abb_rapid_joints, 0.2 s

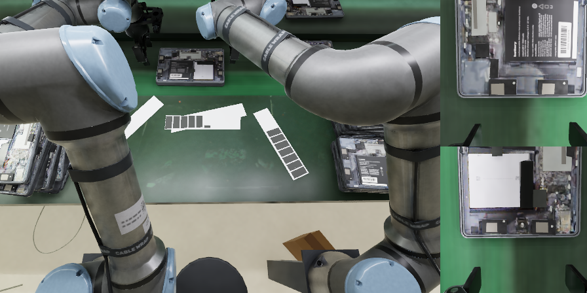R joints -62 -136 -64 -69 94 -62, 746 -45 78, 0 7 -100, 100 -1 0, 87. L joints -81 -131 -73 -67 85 99, 749 261 65, 0 -8 -100, -100 0 0, 88. Camera 66 17 761, 41 -2 -91, -2 -100 1
T_ROB_R: MoveAbsJ [-62.2,-135.5,-63.6,-69.1,93.9,-62.1], vmax, fine, tool0;
T_ROB_R: g_MoveTo 87.2;
T_ROB_L: MoveAbsJ [-81.3,-131.3,-72.9,-66.6,85.4,98.5], vmax, fine, tool0;
T_ROB_L: g_MoveTo 87.6;

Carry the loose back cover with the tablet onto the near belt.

Stop;
